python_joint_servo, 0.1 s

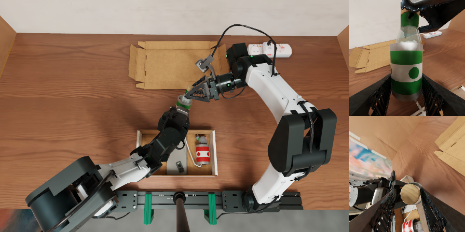R joints 10 113 87 -60 -68 -37, 350 -31 201, -13 92 -37, 70 -18 -69, 50. L joints -51 90 25 44 -26 -8, 307 -1 123, 87 -36 -34, -40 -92 -4, 52. Camera 65 30 790, 32 -1 -95, 0 -100 1
right.servo_j([0.175, 1.974, 1.520, -1.045, -1.193, -0.649])
right.gripper.move(0.050)
left.servo_j([-0.898, 1.578, 0.437, 0.764, -0.448, -0.141])
left.gripper.move(0.052)

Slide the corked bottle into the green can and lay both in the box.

right.servo_j([0.072, 2.039, 1.653, -1.251, -1.193, -0.868])
left.servo_j([-0.893, 1.574, 0.430, 0.759, -0.451, -0.139])
left.gripper.move(0.040)
